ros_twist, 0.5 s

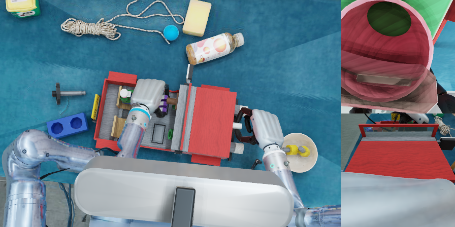R 376 -162 120, 2 86 -50, 100 -3 0, 16, tips -28 100 106, -50 113 131, -53 87 95, -55 85 65, -70 83 53. L 426 47 66, -11 -64 -76, 99 -5 -10, 49, tips 25 95 123, 45 131 140, 38 76 82, 48 74 63, 62 70 51. Camera 222 6 1112, 17 2 -99, 12 -99 0

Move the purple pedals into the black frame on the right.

right_twist: {linear: {x: 0.000, y: 0.000, z: 0.000}, angular: {x: 0.00, y: 0.00, z: 0.00}}
right_gripper: {position: 0.000}
right_thumb: {thumb_x: 0.000, thumb_y: 0.000, thumb_z: 0.000}
right_index: {index_x: 0.000, index_y: 0.000, index_z: 0.000}
right_middle: {middle_x: 0.000, middle_y: 0.000, middle_z: 0.000}
right_ring: {ring_x: 0.000, ring_y: 0.000, ring_z: 0.000}
right_little: {little_x: 0.000, little_y: 0.000, little_z: 0.000}
left_twist: {linear: {x: -0.021, y: 0.000, z: 0.016}, angular: {x: 0.00, y: 0.00, z: 0.00}}
left_gripper: {position: 0.000}
left_thumb: {thumb_x: 0.000, thumb_y: 0.000, thumb_z: 0.000}
left_index: {index_x: 0.000, index_y: 0.000, index_z: 0.000}
left_middle: {middle_x: 0.000, middle_y: 0.000, middle_z: 0.000}
left_ring: {ring_x: 0.000, ring_y: 0.000, ring_z: 0.000}
left_little: {little_x: 0.000, little_y: 0.000, little_z: 0.000}
